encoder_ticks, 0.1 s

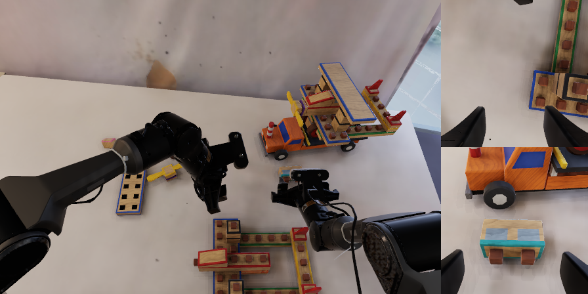R joints 21 117 -39 8 -42 -1, 434 -185 49, 85 16 -51, 18 -98 0, 77. L joints -36 106 -86 -11 57 42, 328 11 160, 15 -29 -95, -96 -29 -6, 49. Camera 2 -36 733, 60 8 -79, 13 -99 0
2282,3375,1599,2142,1575,2035,77,1634,3248,1064,1918,2701,2528,49

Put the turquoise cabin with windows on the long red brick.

2283,3415,1553,2152,1580,2030,85,1634,3248,1064,1918,2701,2528,49
